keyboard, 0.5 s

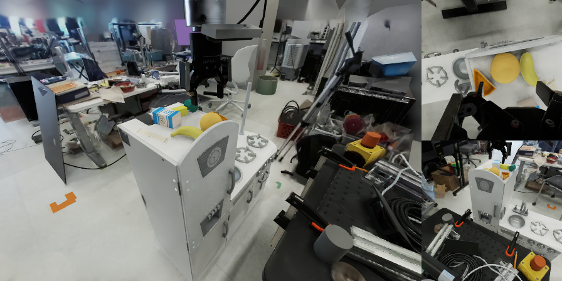R -5 179 448, 4 100 -6, -77 -1 -64, 88. Camera 373, 1 57 82, 100 -1 0

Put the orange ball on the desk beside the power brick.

> s1 x1
